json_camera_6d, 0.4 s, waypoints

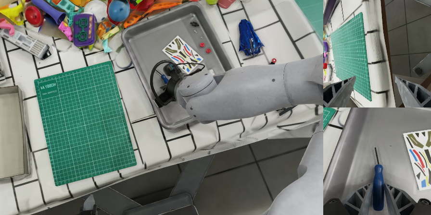R 20 -63 1128, -27 -17 95, 82 -56 13, 15. L -175 245 1033, -9 -56 82, 8 82 57, 58. Camera 1105, 0 -23 -97
{"right": {"position": [0.020, -0.063, 1.128], "rotation": [-0.512, -0.807, -0.294, 0.816, -0.564, 0.129], "gripper": 0.015}, "left": {"position": [-0.175, 0.245, 1.033], "rotation": [0.993, -0.114, 0.027, 0.078, 0.818, 0.570], "gripper": 0.058}}

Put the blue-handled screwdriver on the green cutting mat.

{"right": {"position": [-0.010, -0.073, 1.077], "rotation": [-0.508, -0.806, -0.303, 0.815, -0.563, 0.133], "gripper": 0.000}, "left": {"position": [-0.175, 0.245, 1.033], "rotation": [0.993, -0.113, 0.027, 0.078, 0.817, 0.571], "gripper": 0.058}}
